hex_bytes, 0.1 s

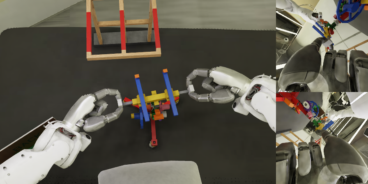R 156 783 271, -85 49 -19, 21 -3 -98, 17, tips -46 -78 195, -44 -102 195, -28 -73 100, -8 -77 94, 10 -85 84. L -53 783 227, 95 25 17, -18 2 98, 18, tips -46 79 192, -46 106 190, -28 77 99, -7 79 94, 11 85 83. Camera 1015, 0 95 32, 100 0 0

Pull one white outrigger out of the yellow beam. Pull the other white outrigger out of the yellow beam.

8027E87F07D081A7E9FFF8008008008008008008008008008008008008008008007FF7F280F7D78027F7FFF800800800800800800800800800800800800800800800
